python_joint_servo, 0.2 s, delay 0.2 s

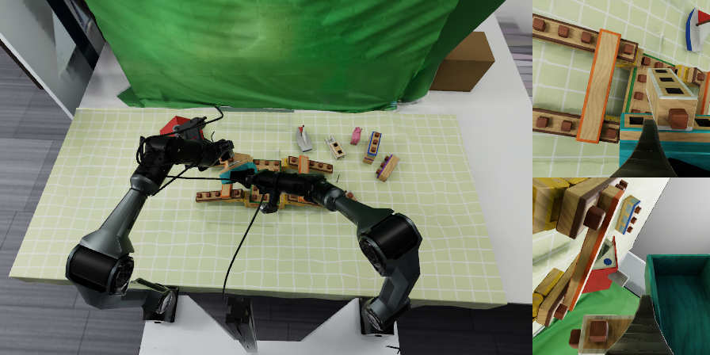R joints 36 106 -63 -67 -40 -73, 326 95 177, 28 91 -31, -42 40 81, 52. L joints -18 85 -78 -18 56 -27, 351 136 236, 41 -41 -81, 17 -84 51, 49. Camera -83 -6 977, 45 3 -89, 5 -100 0
right.servo_j([0.623, 1.848, -1.091, -1.167, -0.701, -1.282])
right.gripper.move(0.052)
left.servo_j([-0.314, 1.484, -1.356, -0.317, 0.975, -0.463])
left.gripper.move(0.049)

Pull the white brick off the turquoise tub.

right.gripper.move(0.011)
left.servo_j([-0.343, 1.545, -1.321, -0.318, 0.870, -0.469])
left.gripper.move(0.060)
